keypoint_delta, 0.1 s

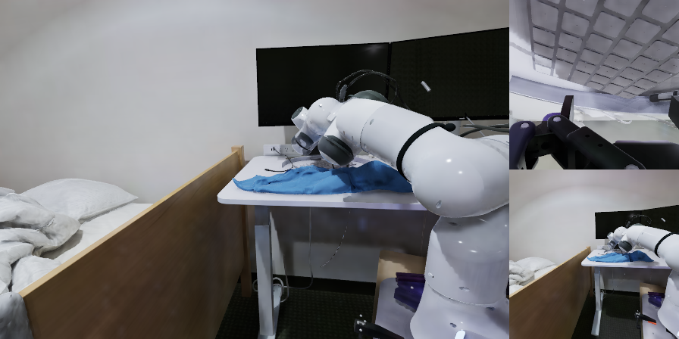R 411 269 1275, 66 67 34, -57 16 81, 88. Camera 300, -1 24 97, 100 5 0

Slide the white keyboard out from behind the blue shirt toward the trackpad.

R499511500496506502494503501
